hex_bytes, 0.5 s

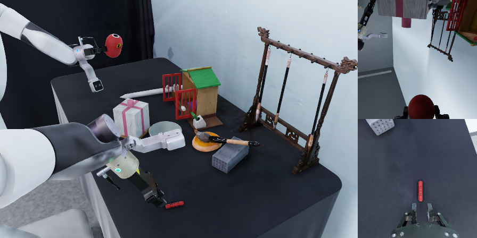R -48 572 520, 48 86 14, 27 0 -96, 23. L -238 339 994, 76 -31 -57, 62 10 78, 56. Camera 621, 0 54 84, 100 0 0

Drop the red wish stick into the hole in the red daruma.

80B7F787380D8067F1AF7800800800800800800564
